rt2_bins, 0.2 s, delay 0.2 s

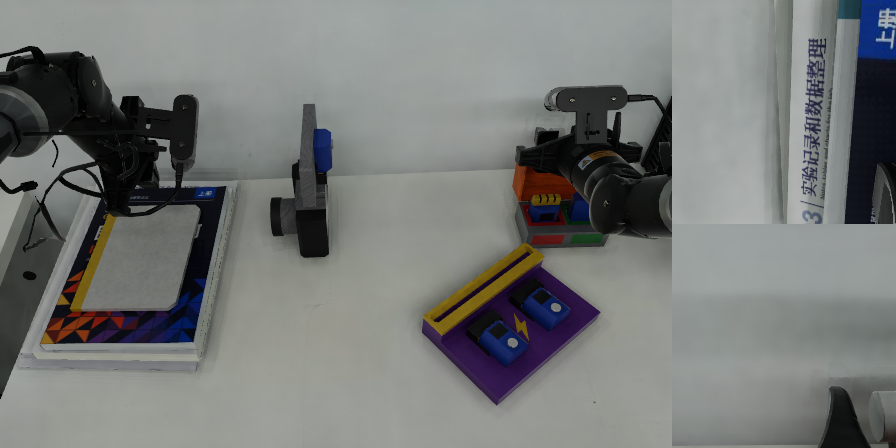R 600 -246 95, 94 1 -34, 0 -100 0, 40. L 536 287 98, 41 -2 -91, -91 3 -41, 0. Camera 6 29 581, 67 3 -74, 0 -100 -4

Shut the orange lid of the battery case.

0 129 127 129 128 127 128 229 128 128 128 128 128 128 255
